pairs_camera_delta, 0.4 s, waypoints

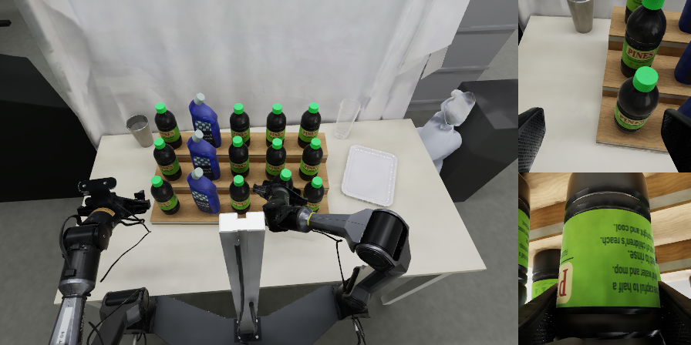R 69 49 931, 13 -26 96, -96 -28 5, 65. L -360 64 782, -12 -29 95, 99 -9 10, 87. Camera 976, 0 -56 -83

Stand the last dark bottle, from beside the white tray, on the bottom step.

R: position x=-8 y=+15 z=+31 rotation rx=-1.4 ry=+4.3 rz=-7.5 grip=-26 | L: position x=+0 y=+0 z=+0 rotation rx=+0.0 ry=+0.1 rz=-0.1 grip=+1
